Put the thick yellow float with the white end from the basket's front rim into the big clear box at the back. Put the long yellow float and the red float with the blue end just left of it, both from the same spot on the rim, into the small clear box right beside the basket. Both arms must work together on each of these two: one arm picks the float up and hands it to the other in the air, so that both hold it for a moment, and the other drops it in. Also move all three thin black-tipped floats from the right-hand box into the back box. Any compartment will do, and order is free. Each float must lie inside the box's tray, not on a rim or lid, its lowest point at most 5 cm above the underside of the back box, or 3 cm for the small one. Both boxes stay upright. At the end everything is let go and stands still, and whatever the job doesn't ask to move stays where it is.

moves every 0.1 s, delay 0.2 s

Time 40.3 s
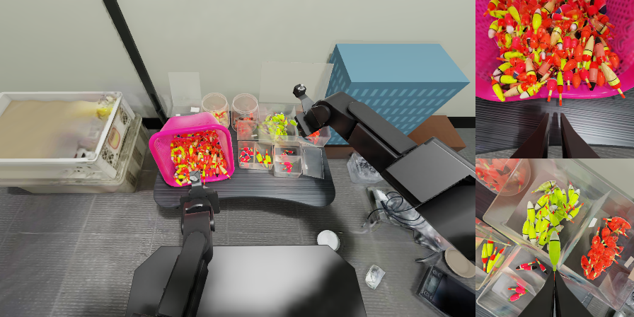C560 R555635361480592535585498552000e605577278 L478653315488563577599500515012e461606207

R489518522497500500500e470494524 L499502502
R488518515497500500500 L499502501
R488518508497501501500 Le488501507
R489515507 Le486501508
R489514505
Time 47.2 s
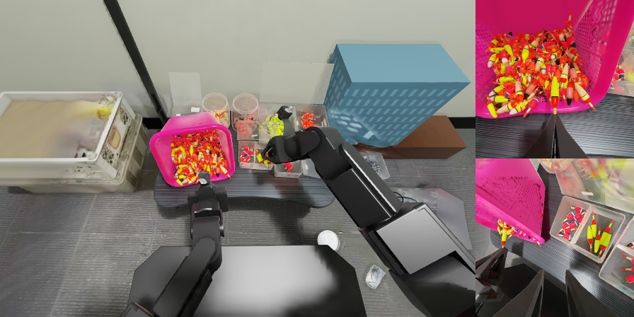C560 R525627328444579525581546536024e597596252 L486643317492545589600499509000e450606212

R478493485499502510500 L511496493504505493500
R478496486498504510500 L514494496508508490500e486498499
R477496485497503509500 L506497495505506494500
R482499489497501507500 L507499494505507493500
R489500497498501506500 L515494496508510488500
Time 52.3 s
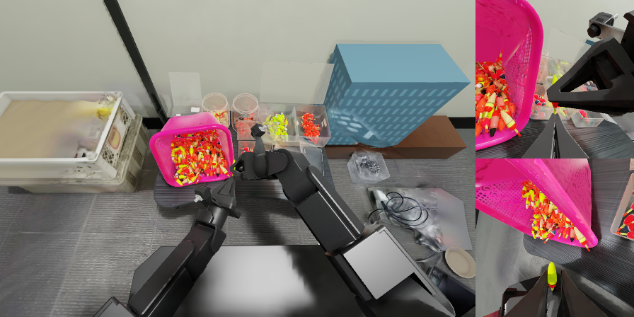C560 R502630319430567525571563530010e583603245 L504633315538502592586462465000e438604215

hold
hold
R501500500500500500506
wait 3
L500500500501500500514
L500500500501500500513
L500501500500500500511
hold
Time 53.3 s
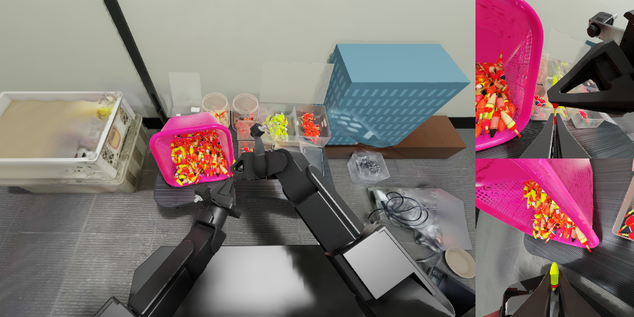C560 R502630319430567525571563531007e583603245 L503633315538501593586462465007e438604215

hold
hold
hold
L498500496
L496500491
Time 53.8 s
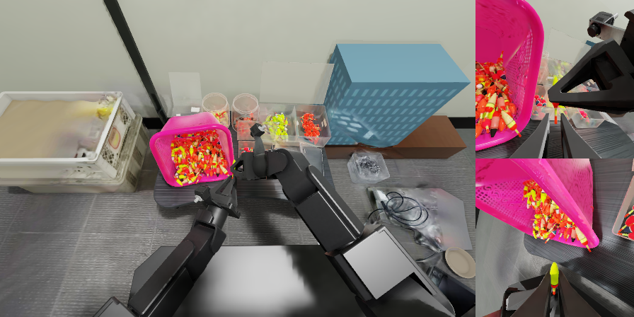C560 R502630319430567525571563531007e583603245 L503633315538501593586462465013e438604215

R503502503500502498500 L490503487497501503500
R507503506501504497500 L485506483495501505500
R514506512503507493500 L478508488493501508500
R519508517504510490500 L475511495491501512500
R520508519505511489500 L472508504491501513500
R521508521506511488500 L473508505491501513500
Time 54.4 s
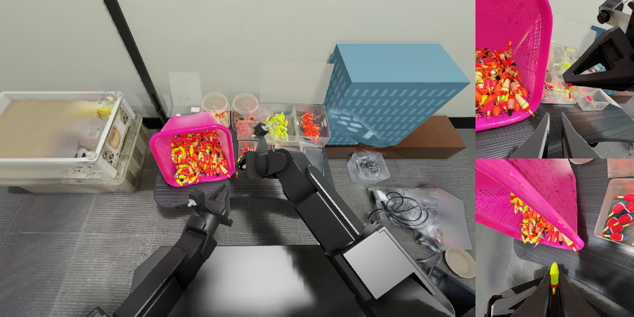C560 R506632323438571532578557526007e583603245 L497638310539514591588467467013e432602212

R519508520505511489500 L473508506491501513500
R518510519504511489500 L473509507491501513500
R516511518504511489500 L473506511492502513500
R515510519504511489500 L473506511491502513500
R514512518504510489500 L473506510492501513500
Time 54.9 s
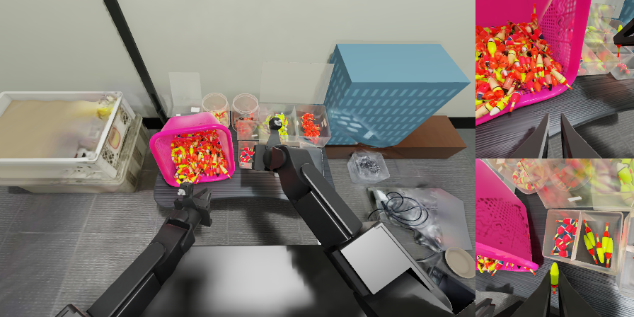C560 R520637334464578551593536511007e582603247 L484647311535543583594483469013e423599214

R514513518504510489500 L476506509493501513500
R506510509501506494500 L488501506496501507500
R500513507501504496500 L493499504498501503500
R501515508502504495500 L495501501498501503500
R500515506500503496500 L496501502499501503500
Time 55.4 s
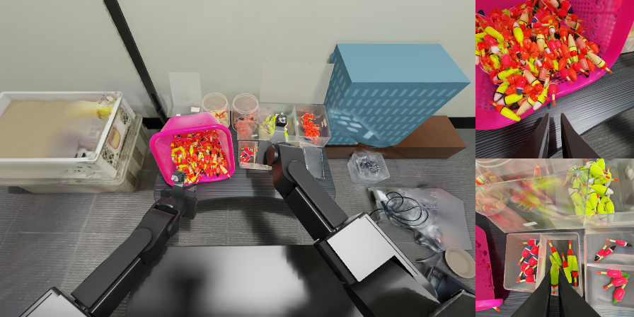C560 R529641342487578561598519497007e578603250 L472652314526560576595498469013e417596220

R497513504500502497500 L499499502
R497512504500502498500 L502498500
R495512503500501498500 L502499499
R496510502 L502499499
R496509502500501499500
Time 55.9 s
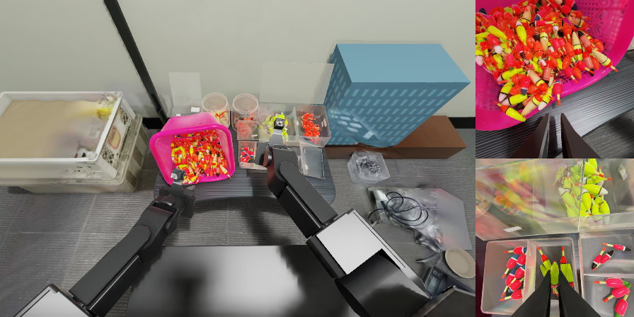C560 R530647345494577563599514492007e574603252 L471652315525562574595499469013e416596221

R496505502
R494505501
R496505502500501499500
R496507502
R495504502
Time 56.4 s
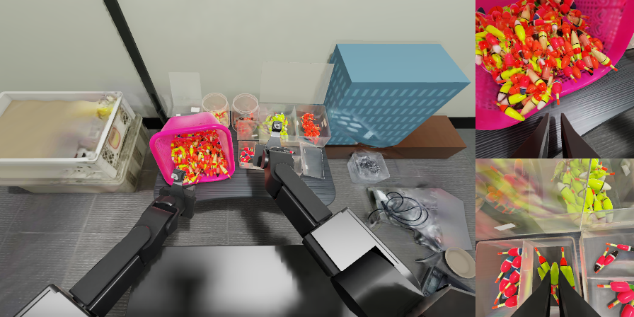C560 R530650345496577564599512491007e573603253 L471652315525562574595499469013e416596221

R496501501
R496500501
R496499501
R496499501
R496499501
R496500501
R498500500
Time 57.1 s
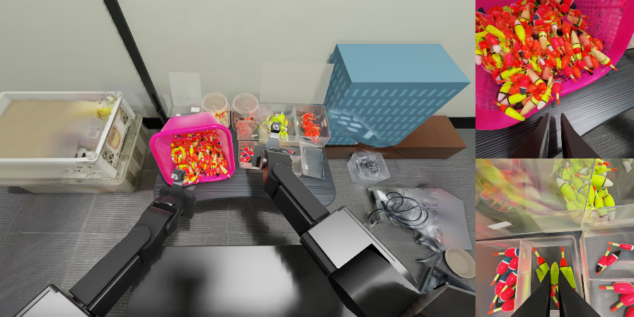C560 R530652346498577563599511490007e572603253 L471652315525562574595500468013e416596221

hold
hold
hold
R500500500500500500515 L501501500
R500500500500500500515 L502501501
R500500500500500500510 L504503504
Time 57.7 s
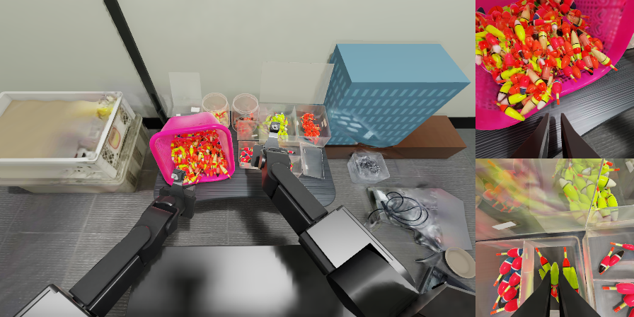C560 R529652346498577563599511490009e571603254 L471652315525562574595500468013e416596221

L506504506
L505505509
L506507508
L506507506
L505507506
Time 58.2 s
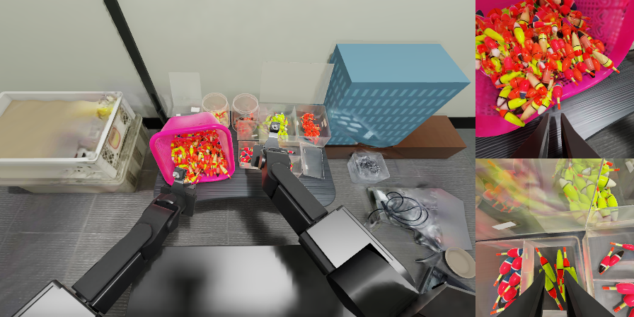C560 R529652346498577563599511490020e571603254 L471652316525562574595501468013e416596222

L505507507
L504507506
L505505505
Re504498504 L504505504
Re505498504 L504504504
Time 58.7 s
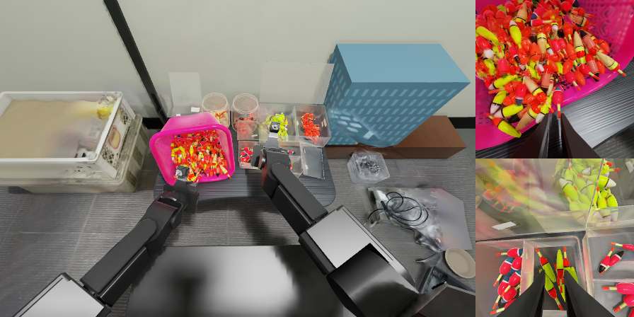C560 R529652346498577563599511490020e571603254 L472655319524562574595501468013e418597225

L504502503
R504501499 L504502501
R505502499 L504502501
R505502499 L504502501
R503502499 L504502501
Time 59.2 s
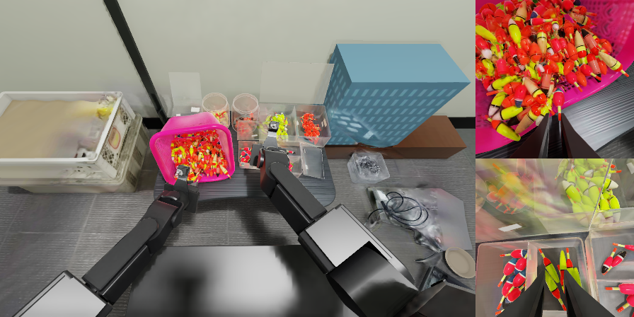C560 R528652346498577563599512490020e571603255 L472655320524562574595501468013e419597225

L503501501
hold
hold
hold
hold
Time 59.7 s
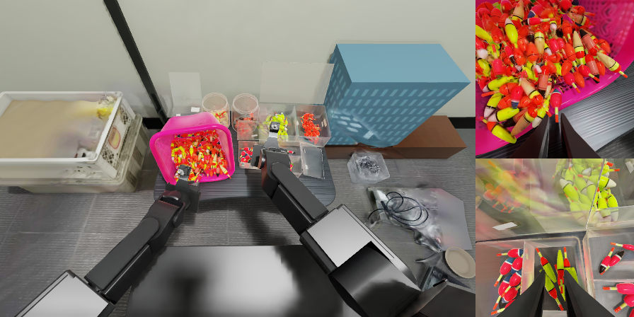C560 R529652346498577563599511490020e572603255 L473656320524562574595500469013e419598226

L502500499
L502500497
L502500497
L501500497
L501500497
L501500497
hold
R501495498501500500509 L500500499500500500488
R501489496500500500509 L500500499500500500488
R498479490500499502505
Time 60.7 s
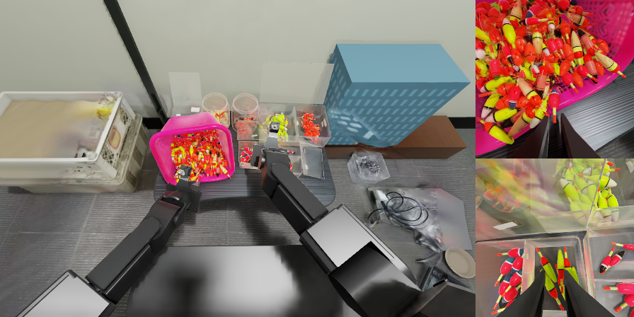C560 R529652346498577563599511490022e572603254 L473656320525562574595500468008e420598226

R495471487500498503500
R491472481498496507500
R487476479497494511500
R486479478495493514500 L501498497
R487481477494492515500 L501496495
